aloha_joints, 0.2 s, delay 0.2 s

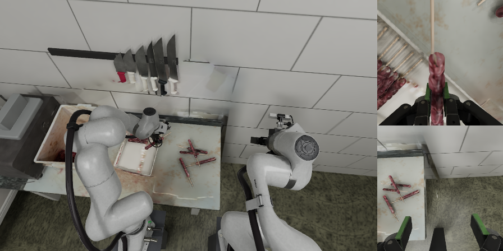R joints -3 -64 -7 -160 -3 127 -4, 353 -313 557, 51 0 -86, 0 -100 0, 91. L joints 32 38 -28 -126 41 152 18, 514 263 105, -5 2 -100, -71 -71 3, 20. Camera -92 -1 1356, 52 4 -85, 10 -100 2
[0.562, 0.660, -0.489, -2.201, 0.715, 2.644, 0.319, 0.23, -0.045, -1.109, -0.122, -2.791, -0.058, 2.218, -0.071, 1.00]

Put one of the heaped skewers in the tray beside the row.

[0.720, 0.645, -0.520, -2.244, 0.809, 2.687, 0.748, 0.00, -0.045, -1.109, -0.122, -2.791, -0.058, 2.218, -0.071, 1.00]
